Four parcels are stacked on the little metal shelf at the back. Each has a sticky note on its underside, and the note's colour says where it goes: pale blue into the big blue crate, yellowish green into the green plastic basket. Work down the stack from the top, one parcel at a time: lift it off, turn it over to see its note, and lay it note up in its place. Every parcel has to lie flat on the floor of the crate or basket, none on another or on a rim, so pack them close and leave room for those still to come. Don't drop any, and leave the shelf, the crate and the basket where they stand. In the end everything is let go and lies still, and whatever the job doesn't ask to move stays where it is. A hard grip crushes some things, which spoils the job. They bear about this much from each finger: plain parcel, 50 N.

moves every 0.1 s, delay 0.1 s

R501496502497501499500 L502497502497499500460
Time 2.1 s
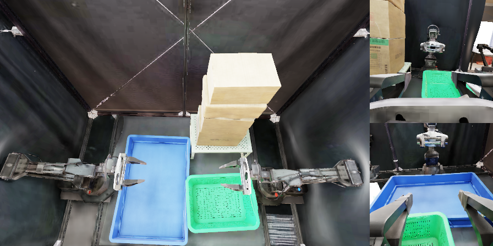C563 R539712297400499500500503600064 L460711300600495499502508600065

R503492504494502498500 L504493504493499500460
R505483507489503496500 L508487507488498499460
R506475508484504496500 L511479510485497498469
R510467511478506494500 L514472515480495497481
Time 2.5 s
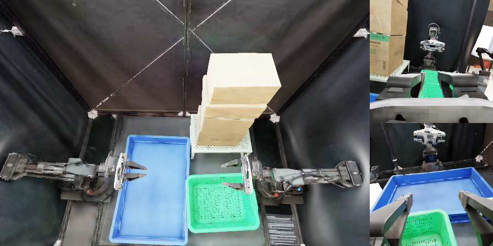C563 R541709299400505503503514599064 L462709301600496500501522598002

R513462514474507493500 L516468518476494497500
R517458516469509494500 L518464519472494497500
R519456518466511494500 L519462521470494498500
R518456516466510497500 L519461522469494498500
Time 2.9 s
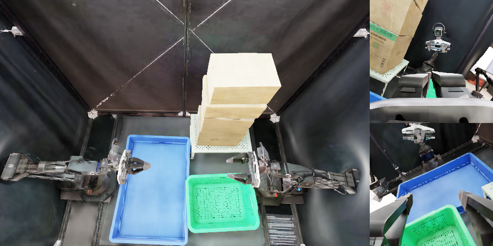C563 R545699304401514509514544589064 L467700306600496507496549587000

R517456514466508500500 L519461523469495498500
R514460511469506504500 L518460524469495498500
R511462510471506506500 L517460524470495498500
R508467506474503506500 L517459524470495498500
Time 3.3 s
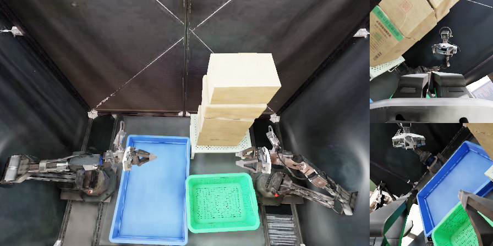C563 R552685311403519514523577559064 L475688313599501515491582556000

R506470505476501505500 L516459523469495498500
R507473507478502505500 L516460524470495498500
R507474507479501505500 L515460524471495497500
R508474507479500506500 L515460524472495496500
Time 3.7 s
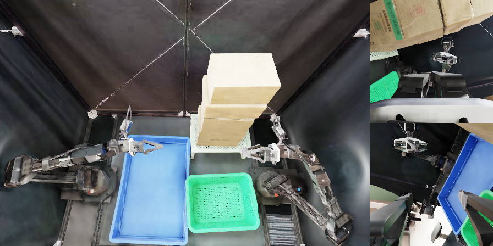C563 R555676313402517513520592534064 L481678320598508518489598517000

R510474508478499506500 L514461524472496495500
R514472511477499507500 L514461524471497494500
R518470512476498508500 L513460525471497492500
R526466516472496509500 L513461525471498491500
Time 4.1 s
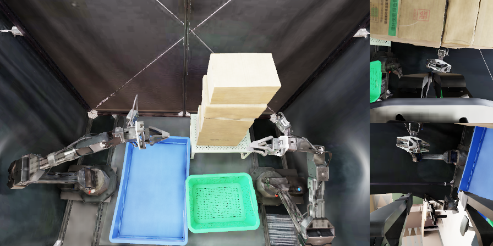C563 R560668317401513510514599505064 L488667328598511519493597478000

R532463518469495510500 L513462524471499490500
R538462523467495511500 L512462525470500490500
R540462524467495510500 L511462525470501489500
R537463529466495509500 L510462526471502488500
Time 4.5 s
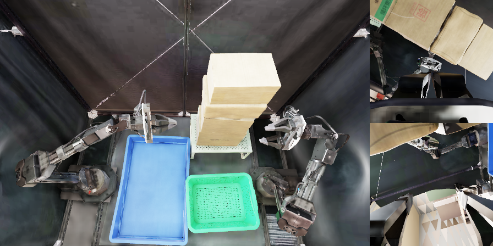C563 R572656326400504503502592462064 L495658336598509515502582442000

R533465532466495507500 L510462525472502488500
R525468537466495506500 L510462524471503488500
R520470540466495504500 L510462524471504487500
R513473542466496503500 L509463524472504487500
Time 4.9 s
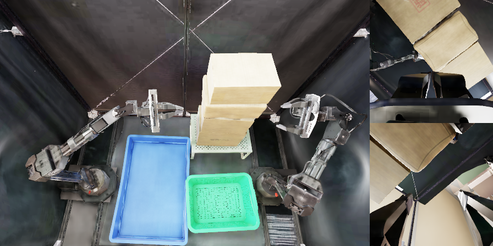C563 R583645339400496500498565424064 L501650345599502510507553416000

R507475542466495502500 L508464523472504486500
R501478537469495502500 L507467518474505487500
R498481532472496502500 L506469516476505488500
R496483524477497502500 L504471512481504489500
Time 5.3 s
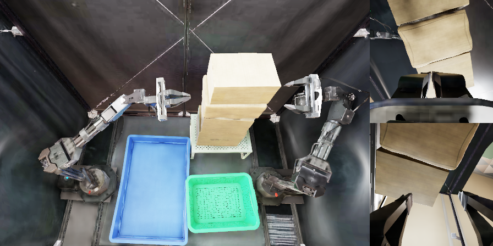C563 R586639355400493498500526403064 L507644353600493506507520402000

R494485519480497502500 L503474510484503490500
R491488512485496501500 L503476506488503492500
R489489508489497501500 L503477505491502493500
R488492502494497501500 L500479502495501494500
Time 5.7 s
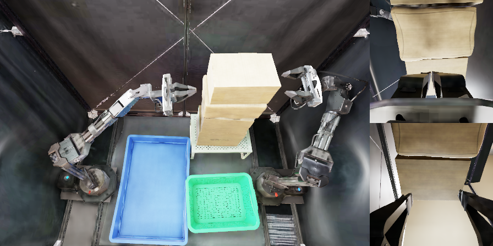C563 R584636362400490498502503400064 L512641357599488504505501400000

R489494498497498500500 L497481499498500495500
R491495495 L494482497500500496500
R494495494 L492482495501500496500
R496496494 L491482495501500496500
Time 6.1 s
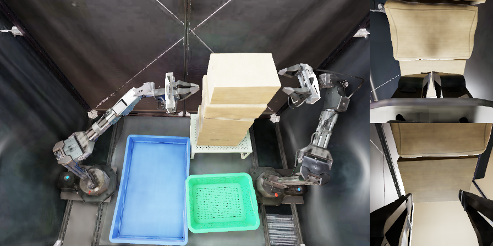C563 R582635363401490497503499400064 L513641358599487505505499400000

R497496494 L491482495501500497500
R497496494 L491483495501500497500
R497496494 L492485495502500497500
R498496495 L493488495
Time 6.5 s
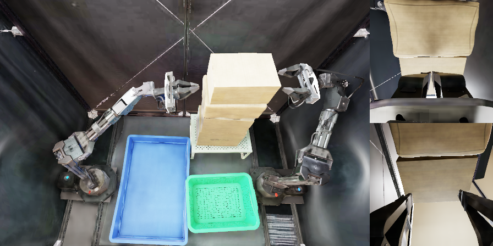C563 R582635363401490497503499400064 L513639358599486505505498400000

R498497495 L494490496
R499499498 L496494498
L498497499
hold
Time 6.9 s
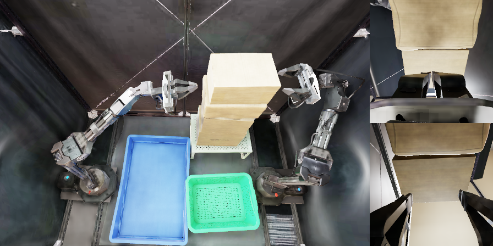C563 R581634362401490496504500400064 L511636357599484505505499400000

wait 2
R490498498 L511499500
R482496498 L518499501
R478495498 L524503503
R484497500 L522506501
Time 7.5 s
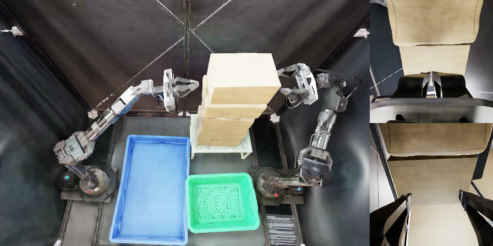C563 R577633361401490495505501400064 L514634357598483505505501400000

R488499502 L520507501
R490500502 L517507501
R490501501 L517508502
R492502502 L515508501
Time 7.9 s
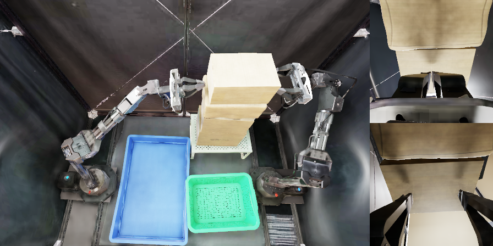C563 R573632361401490495504501400064 L518634357598483505505501400000

R494502501 L512509499498501502500
R496503502500500500500 L512512499498501502500
R496503500 L512513497498502502500
R496503500 L511513497498502502500
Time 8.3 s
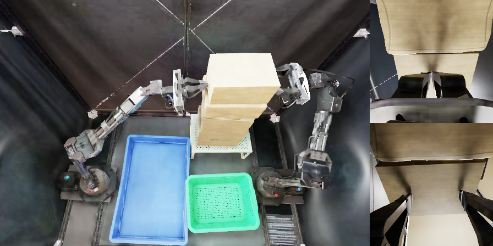C563 R571632360401490496504501400064 L520635357599483505505501400000

R497503500 L510512498498501502500
R497503500 L510511498498501502500
R497502499 L510512498498501502500
R497502500 L510512498498501502500
R497502500 L510512498498501502500
R497503500 L510512498498501502500
R497503500 L510511497498502502500
R497502500 L510511497498502502500
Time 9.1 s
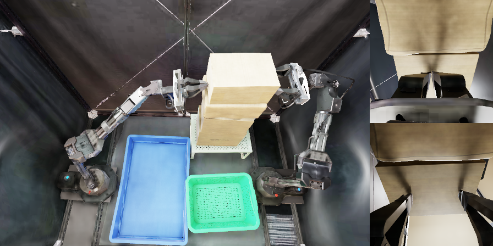C563 R571632360401490496504501400064 L520635357598483505505501400000

R497502499 L510512497498502502500
R497502499 L510512497498502502500
R497502499 L510511496498502502500
R497502499 L510512496498502502500
R497502499 L509511496498502502500
R497502499 L509510496498501502500
R497502499 L510511497499501502500
R494495493502498500500 L511508491500502503500
R491488486503497500500 L511504485501503503500
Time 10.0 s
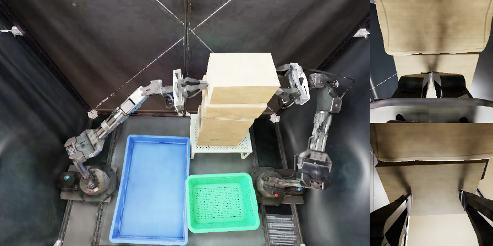C563 R571632360401490497503501400064 L520635357599484505506501400000

R490481473510497502500 L509497472508503502500
R490477462516498503500 L507492462514504501500
R490482466514497503500 L508495465512504500500
R491487465516497503500 L509499464513505500500
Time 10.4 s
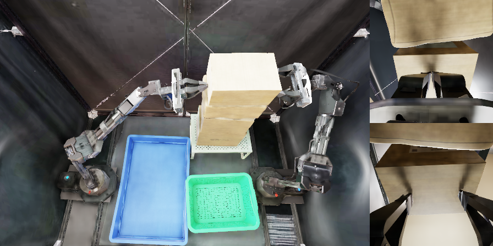C563 R570626353401488496502514401064 L519630351598483503505514401000

R493490464519497504500 L509503463516504500500
R493493461521497504500 L510506459519505500500
R494495461521497504500 L511509458520505501500
R495499463521497504500 L512514461519505501500
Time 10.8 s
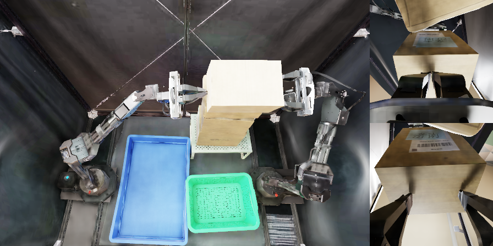C563 R568623342401485492501538408064 L517626341598480496504538408000

R496502465521497504500 L513518462519505502500
R497505467521497503500 L513521463519505502500
R498506468521497503500 L514524464520505503500
R498509469521497502500 L514527466520506503500
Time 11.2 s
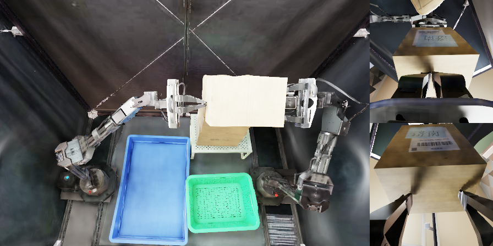C563 R567623330402483486500562422064 L516625329597479488503561421000

R499510471520498502500 L514529468520505503500
R499513473521498502500 L514531470520505503500
R499515475521499501500 L514532471520504503500
R499517477521499501500 L514535472520504504500
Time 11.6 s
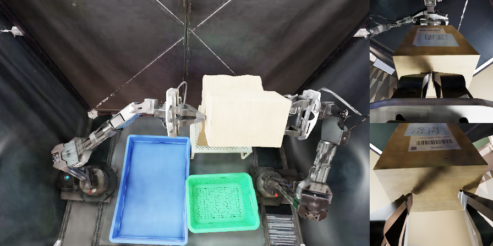C563 R567626318403485479500581442064 L516629320596482478502580440000

R499518480520499501500 L514536472520504504500
R499519481520498501500 L514538474521504504500
R499520483520499500500 L513540475521505504500
R499522486520499500500 L513542476521505504500
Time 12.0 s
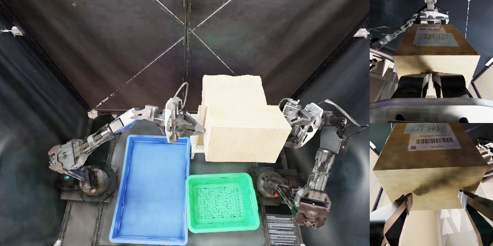C563 R566632309404489473499594466064 L515634312595488471501593464000

R498523487520499500500 L512542476521504504500
R498524490520499500500 L512544478521504505500
R497525492520498500500 L511545478522505505500
R496525496519499500500 L510547480522505505500
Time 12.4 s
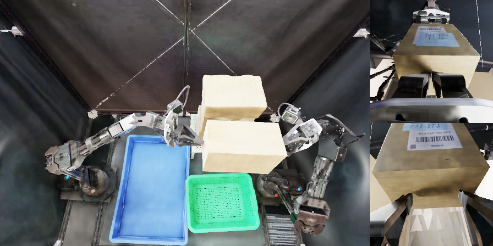C563 R565639302405496468499600490064 L514640306594495466501599487000

R496525498519499500500 L509547482522505505500
R495526501519499500500 L508549484521505505500
R494526503519499500500 L507550485522504506500
R492526505519499499500 L505551488522504506500
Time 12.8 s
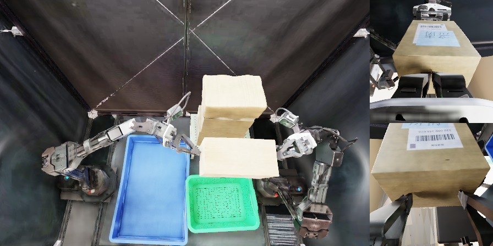C563 R564650296407508463500598521064 L512650300592507462500599517000

R490525507519499500500 L504550491522504506500
R487526511518499500500 L502550495522504506500
R485526512518499500500 L501551499522503506500
R483527514518499499500 L500551502522503506500
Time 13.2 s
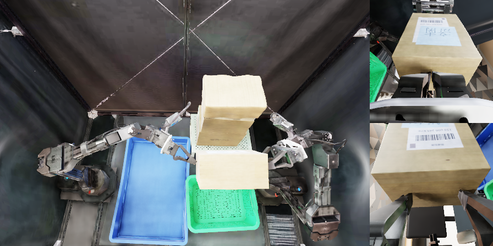C563 R560660295410520461500589545064 L509661296589519460500590543000

R481527515518499499500 L499551505521502506500
R479527517517499499500 L497549508520502505500
R477527517516499499500 L495546510520501505500
R475528519516500498500 L492545513520501505500
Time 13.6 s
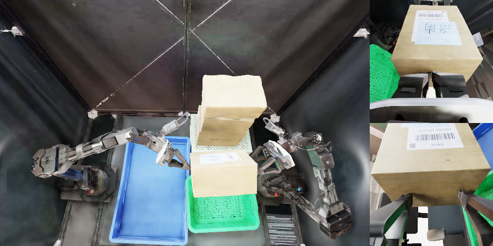C563 R556670296412532464500575566064 L504671295587531461501577564000

R473530519516499497500 L490545513521501505500
R470532520517499496500 L488545515521501505500
R467534520518499496500 L485545516522502505500
R466536521518499496500 L483543517521502505500
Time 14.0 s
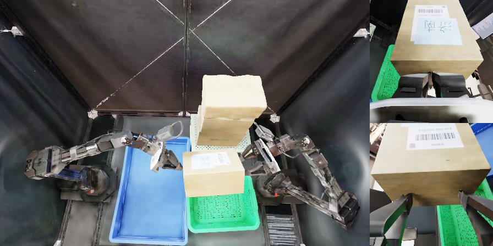C563 R550678298414542469500559581064 L498681297585542466502561579000

R465537521518499495500 L482542518521501505500
R473526518512500496500 L490531515514500504500
R472526518512501496500 L490530516514499503500
R469530519514501496500 L486533518517500503500
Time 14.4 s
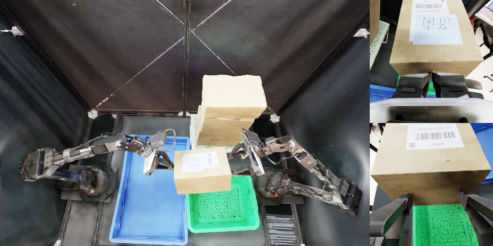C563 R542688302417551477499540592064 L490692300581552473503542591000

R472526517511502497500 L490527515513500502500
R472528517512502497500 L490526515514499502500
R471528518513502496500 L489527516515499502500
R473527517512502496500 L490525513513500502500
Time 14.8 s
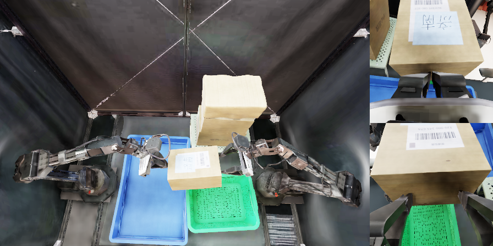C563 R534696306419557487499522598064 L483701305579559484503523597000

R475524515510502497500 L493521510511500502500
R478521514509503498500 L496518509510500501500
R480518512508503498500 L498515507509500500500
R481516511506503498500 L500512504507500500500
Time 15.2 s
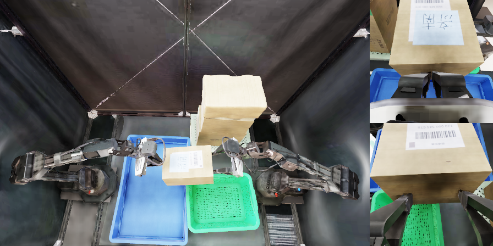C563 R529702308421561495500508600064 L478707308577563491503511599000

R483514510504503499500 L502510502506501500500
R485512509503503499500 L503509502505501500500
R485511509503503499500 L503508501504501499500
R487509508 L505506499503501499500
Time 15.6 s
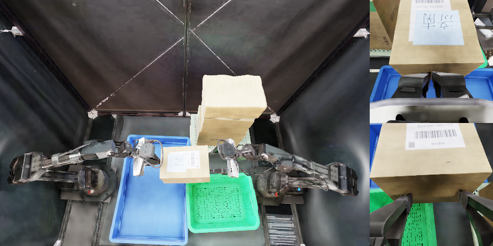C563 R527705309422563499500502600064 L475710310576565495503504600000

R488509508501502500500 L505506499
R489510508501502500500 L505505499502501500500
R489508508 L506504499
R490505507 L507504498
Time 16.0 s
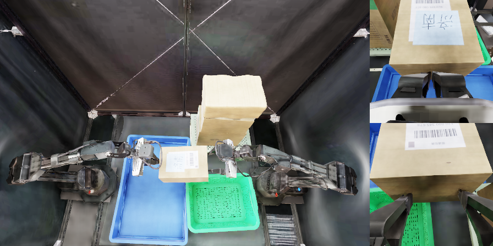C563 R526708310423563500500500600064 L474711311576565497503501600000

R491503506 L507503497
R491503506 L507504497
R491502506 L507504496
R491503506 L507504497
R491503506 L508504497
R491503506 L507504496
R491502506 L508504497
R491502506 L507504496
R491502506 L507504496
R491502506 L507504496
R491502505 L508504497
R492502506 L507504496
R487503500 L503505491
R482504493500503501500 L499506485
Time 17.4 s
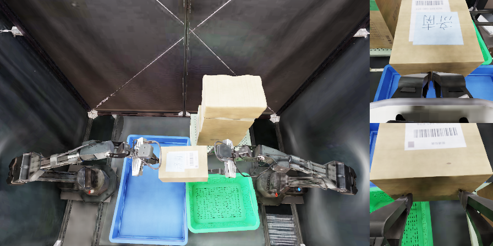C563 R526708310423564500500500600064 L474711311576565497503501600000

R474506483 L492509475500501501500
R469506477501502500500 L487510469
R473504483 L491509475502501501500
R471500483502502502500 L490510475502501502500
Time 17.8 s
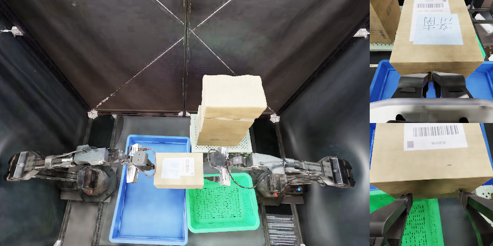C563 R520713301426567500501501600064 L468712301576565497503502600000

R468499481502503503500 L487512476503500502500
R466499478502503503500 L485514472503501503500
R467498479502502504500 L485513472503502503500
R468497482502502504500 L487513477504501503500
